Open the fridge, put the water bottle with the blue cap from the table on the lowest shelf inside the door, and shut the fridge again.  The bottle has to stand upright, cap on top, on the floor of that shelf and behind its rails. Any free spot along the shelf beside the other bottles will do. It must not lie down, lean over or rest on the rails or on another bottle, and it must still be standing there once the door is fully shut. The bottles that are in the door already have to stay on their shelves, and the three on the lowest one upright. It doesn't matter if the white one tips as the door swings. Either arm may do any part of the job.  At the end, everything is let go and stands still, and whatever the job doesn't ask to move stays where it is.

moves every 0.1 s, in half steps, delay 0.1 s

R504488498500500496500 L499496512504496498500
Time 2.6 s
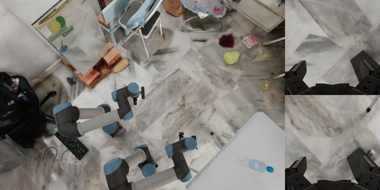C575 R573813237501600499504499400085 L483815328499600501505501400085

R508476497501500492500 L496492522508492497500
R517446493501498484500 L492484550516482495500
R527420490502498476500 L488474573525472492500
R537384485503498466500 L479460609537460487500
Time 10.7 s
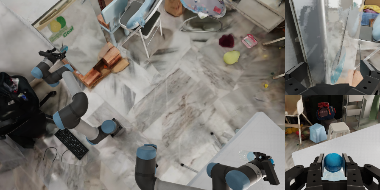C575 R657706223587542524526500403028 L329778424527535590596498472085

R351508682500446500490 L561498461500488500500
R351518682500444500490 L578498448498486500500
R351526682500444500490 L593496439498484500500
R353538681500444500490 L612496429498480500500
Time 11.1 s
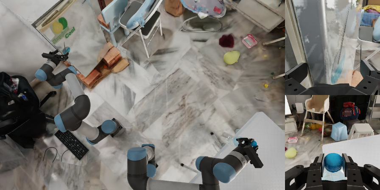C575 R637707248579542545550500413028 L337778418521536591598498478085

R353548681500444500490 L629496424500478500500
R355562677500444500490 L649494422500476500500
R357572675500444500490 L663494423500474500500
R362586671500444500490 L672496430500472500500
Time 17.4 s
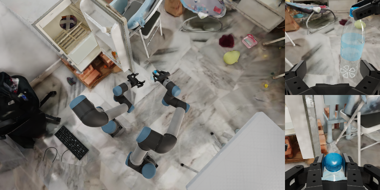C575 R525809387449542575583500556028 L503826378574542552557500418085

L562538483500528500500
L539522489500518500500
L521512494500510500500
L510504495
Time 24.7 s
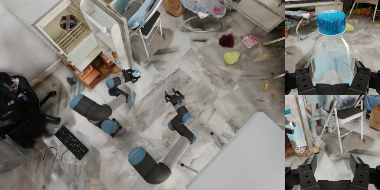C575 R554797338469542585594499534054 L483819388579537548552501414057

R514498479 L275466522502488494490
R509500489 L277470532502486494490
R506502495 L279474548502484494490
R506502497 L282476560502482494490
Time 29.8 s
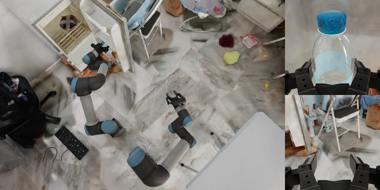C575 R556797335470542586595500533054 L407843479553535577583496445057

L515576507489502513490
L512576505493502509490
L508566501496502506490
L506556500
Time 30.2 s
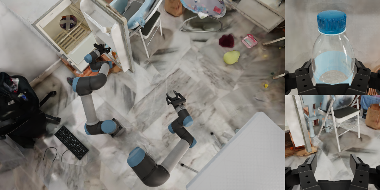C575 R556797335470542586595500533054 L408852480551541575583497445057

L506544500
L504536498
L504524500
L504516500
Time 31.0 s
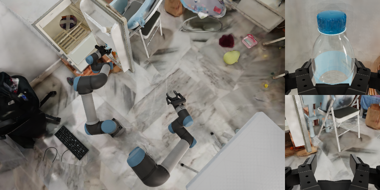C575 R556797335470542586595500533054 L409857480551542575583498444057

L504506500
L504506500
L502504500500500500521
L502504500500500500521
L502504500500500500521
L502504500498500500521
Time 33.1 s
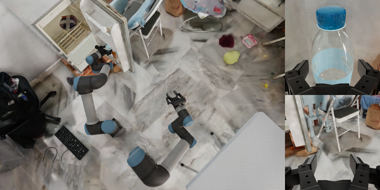C575 R556797335470542586595500533054 L408858478552543574583497444078

L445450417
L435442406
L427430386502498500500
L419420367
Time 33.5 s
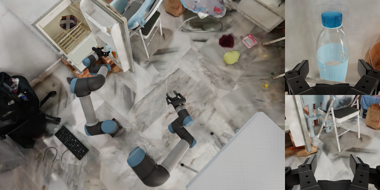C575 R556797335470542586595500533054 L401852468552543574583497444078

L436408348502486500500
L457400334500476502500
L492394327500464502500
L522392325500454502500
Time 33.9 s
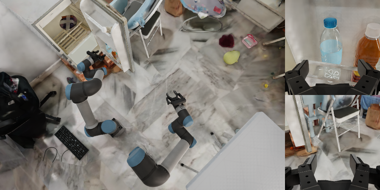C575 R556797335470542586595500533054 L394840448545543578587497452078

L539400339500452502500
L548408351500452502500
L542428381500460502500
L534442404500468500500
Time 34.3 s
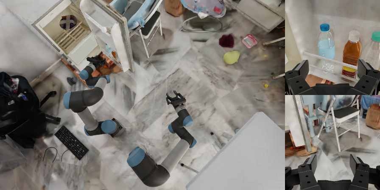C575 R556797335470542586595500533054 L399830432530544585595498467078

L521462436500478500500
L513476461500488500500
L508486479500494500500
L503492488
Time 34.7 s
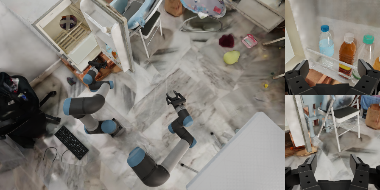C575 R556797335470542586595500533054 L402825425523544587597498476078

L502496494
L500498496
hold
hold
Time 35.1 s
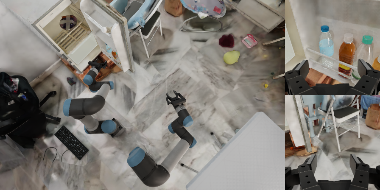C575 R556797335470542586595500533054 L402825424523544587597498476078

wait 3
L510494495500496500500
L521486488502494500500
L546468472502488500500
L568450459504482500500
L597428442504474500500
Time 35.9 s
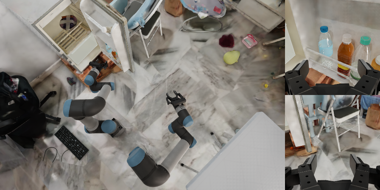C575 R556797335470542586595500533054 L405823422520544588598498479078

L618412427504468500500
L635400415504464500500
L644394407506460500500
L650390406506458500500
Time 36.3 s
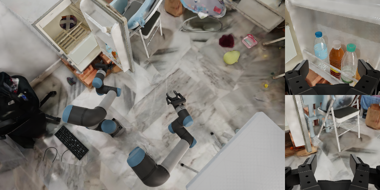C575 R556797335470542586595500533054 L420812414507543590600499493078

L652386406506458500500
L657384419508456501500
L662380431508454503500
L665378465508450503500
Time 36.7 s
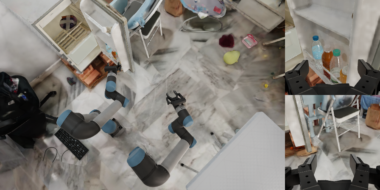C575 R556797335470542586595500533054 L439799404490542590599499511078

L669376496508448503500
L659384547508448503500
L649394589508448505500
L631412619508452505500
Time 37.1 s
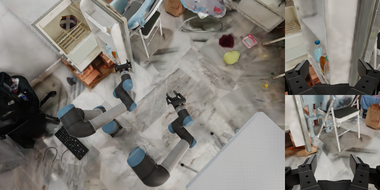C575 R556797335470542586595500533054 L458786405470540587594499533078

L615426640506454504500
L579446639504464502500
L545462632502470502500
L502478617502480500500
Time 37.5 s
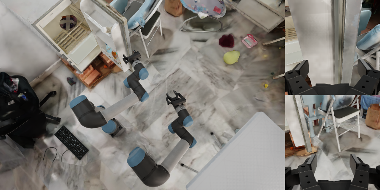C575 R556797335470542586595500533054 L471777421455537581587500549078

L471490604502488500500
L457496587500494500500
L452500572
L464500543500496500485
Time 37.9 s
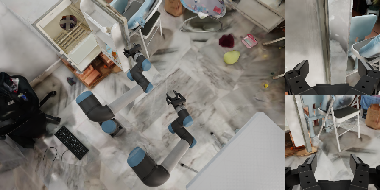C575 R556797335470542586595500533054 L467775433451537579585500553078

L478500520500496500485
L482500499500498500485
L481500486500502500490
L468500471500506500500
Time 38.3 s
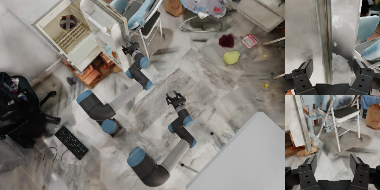C575 R556797335470542586595500533054 L465775434450537578584500554063

L459500461500508500500
L444500449500512500500
L433500440500514500500
L417500431500518500500
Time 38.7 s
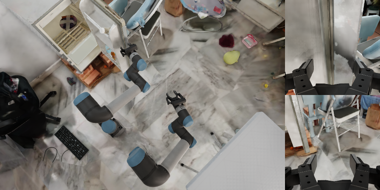C575 R556797335470542586595500533054 L460775429453537580586500550063

L404500424500520500500
L386500418500524498500
L373500413502526498500
L355502414502528498500
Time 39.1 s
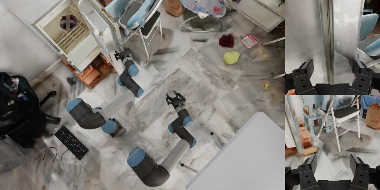C575 R556797335470542586595500533054 L448775420460537584590500543063

L344502415502528498500
L334502422502530500500
L327502430502530500500
L322502439502532500500
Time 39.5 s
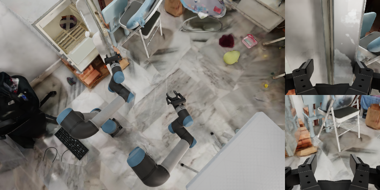C575 R556797335470542586595500533054 L429776410471537588595499532063

L318500447502532500500
L317500459502532500500
L314498467502532500500
L313498477504532500500
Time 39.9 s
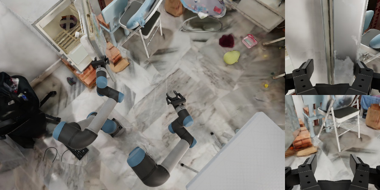C575 R556797335470542586595500533054 L407776405483538591598498519063

L313500485504532500500
L312500497504532500500
L311500507504530500500
L310500519502530500500
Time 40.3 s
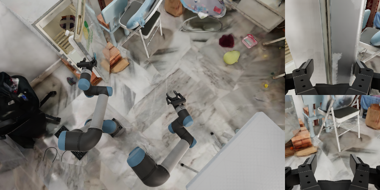C575 R556797335470542586595500533054 L385777404496537593600498505063

L311500527502530500500
L312502539502532500500
L314502547502532500500
L319504555502532500500
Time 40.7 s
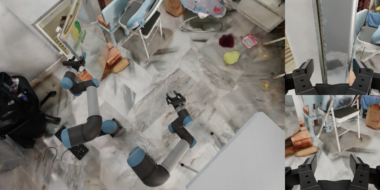C575 R556797335470542586595500533054 L363777407508537593600498493063

L324504564502530498500
L334506561502522498500
L345506557502514498500
L358506549502504500500
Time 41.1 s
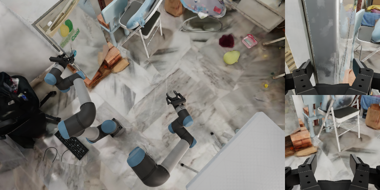C575 R556797335470542586595500533054 L343777415518536592598498481063

L368506543
L386506541500494500500
L401506538500494500500
L421506536500494500500
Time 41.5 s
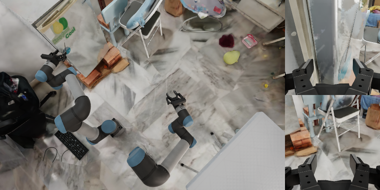C575 R556797335470542586595500533054 L327777420517536592598498482063

L435506535
L454504528500496500500
L464504523
L477504516
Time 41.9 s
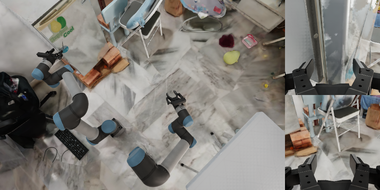C575 R556797335470542586595500533054 L321778424516535592599498484063

L483504511
L490504505
L492504503
L494504502
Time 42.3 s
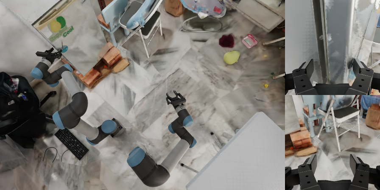C575 R556797335470542586595500533054 L320778425516535592599498484063

L494504502
L494504502
L496502502
hold
hold
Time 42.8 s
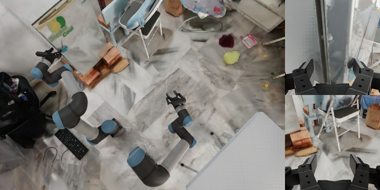C575 R556797335470542586595500533054 L319778425515536592599498484063

L509490489502494500500
L518480477504490500500
L538454449512480501500
L556430424518472501500
L572410406524464502500
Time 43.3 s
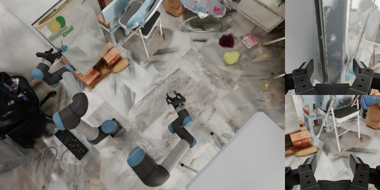C575 R556797335470542586595500533054 L321775421510533594599498490063

L583398392528460500500
L576406402526464500500
L565420415522470500500
L547444440516480499500
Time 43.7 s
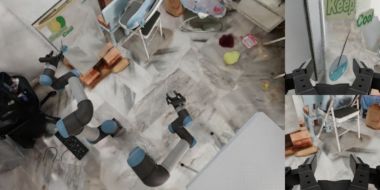C575 R556797335470542586595500533054 L330763409493523597600499507063

L531464460510488501500
L520478478506494500500
L513488487
L511492493
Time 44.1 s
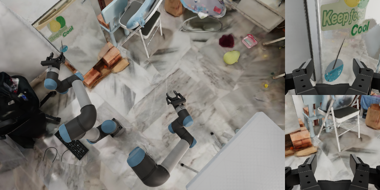C575 R556797335470542586595500533054 L332761406490520597599498511063

L508494495
L506496497
L504498498
hold
